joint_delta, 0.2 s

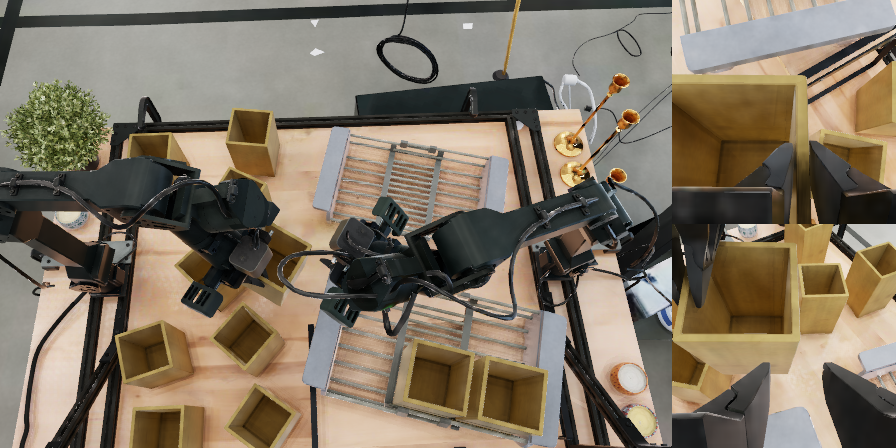R joints 20 108 118 -63 34 38, -57 0 327, 38 64 -67, 86 -51 1, 25. L joints -6 89 98 -71 12 21, -82 110 297, -27 -43 -86, -86 51 1, 6. Camera -288 1 1034, 36 -1 -93, -4 -100 0

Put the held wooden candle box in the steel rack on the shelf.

R486507500515497488501 L500500500500500500494
